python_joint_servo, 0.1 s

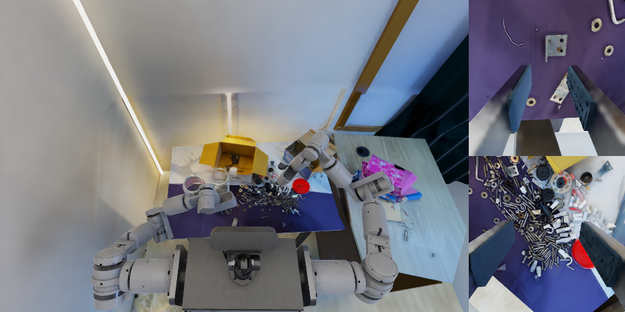R joints -20 71 43 -89 61 108 2, 474 -209 197, 20 16 -97, 77 -64 6, 60. L joints -125 -97 162 -102 -33 103 -98, 348 69 59, 5 -22 -98, 22 -95 22, 32. Camera -109 20 1275, 55 0 -83, 1 -100 0
right.servo_j([-0.356, 1.237, 0.744, -1.548, 1.070, 1.892, 0.043])
right.gripper.move(0.060)
left.servo_j([-2.179, -1.685, 2.824, -1.787, -0.575, 1.800, -1.706])
left.gripper.move(0.032)

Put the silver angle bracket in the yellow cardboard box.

right.servo_j([-0.362, 1.183, 0.749, -1.580, 1.088, 1.901, 0.030])
left.servo_j([-2.168, -1.691, 2.821, -1.784, -0.562, 1.801, -1.703])
left.gripper.move(0.030)
